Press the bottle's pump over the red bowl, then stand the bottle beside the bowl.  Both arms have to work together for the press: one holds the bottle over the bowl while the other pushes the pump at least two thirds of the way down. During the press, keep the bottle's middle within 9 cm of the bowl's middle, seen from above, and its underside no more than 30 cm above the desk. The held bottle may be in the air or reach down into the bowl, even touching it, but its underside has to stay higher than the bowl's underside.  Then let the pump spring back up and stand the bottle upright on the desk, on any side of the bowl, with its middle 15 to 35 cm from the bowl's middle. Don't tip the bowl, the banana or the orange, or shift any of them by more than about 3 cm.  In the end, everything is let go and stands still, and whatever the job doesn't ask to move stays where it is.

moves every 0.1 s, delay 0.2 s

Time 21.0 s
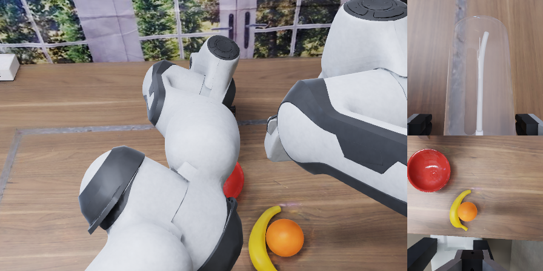C550 R548642351502600499600498509000e573552240 L493708444477593528494470595076e486623318

L499511508501501496500
L500509508501501496500
L500506507501501496500
L501503506501500496500
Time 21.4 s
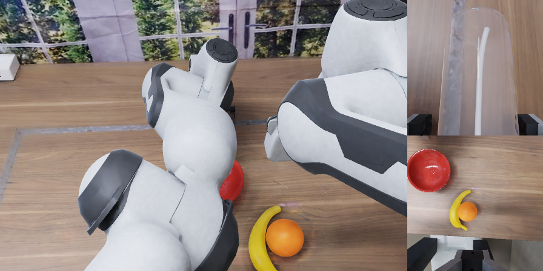C550 R548642351502600499600498509000e573552240 L492711445477593528495470595076e485626319

L501501505501500496500
L501500504501500496500
L500500504501500496500
L500500504501500496500
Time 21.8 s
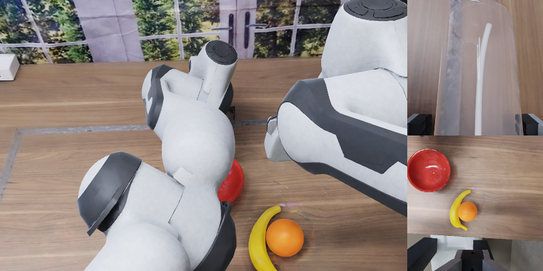C550 R548642351502600499600498509000e573552240 L492711445478593528495470595076e485627319

L500500504501500496500
L500500504501500496500
L500500504501500496500
L500500504501500497500
L500499503
L501499502
